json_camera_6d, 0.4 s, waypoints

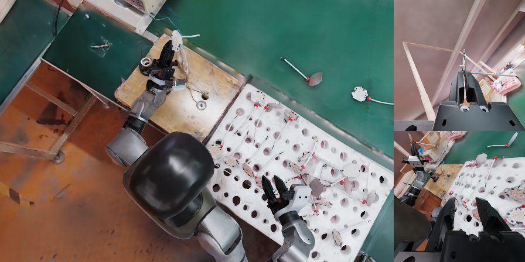R 199 131 827, -25 -76 60, 88 8 46, 36. L -66 -230 811, 34 -74 -58, 71 -21 68, 2. Camera 987, 0 -17 -98
{"right": {"position": [0.199, 0.131, 0.827], "rotation": [0.395, -0.651, -0.648, 0.883, 0.075, 0.463], "gripper": 0.036}, "left": {"position": [-0.066, -0.230, 0.811], "rotation": [0.621, 0.639, -0.453, 0.707, -0.207, 0.676], "gripper": 0.002}}

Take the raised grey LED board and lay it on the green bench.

{"right": {"position": [0.225, 0.229, 0.830], "rotation": [0.145, -0.883, -0.445, 0.989, 0.136, 0.053], "gripper": 0.036}, "left": {"position": [-0.170, -0.274, 0.839], "rotation": [0.618, 0.278, -0.736, 0.784, -0.294, 0.547], "gripper": 0.000}}
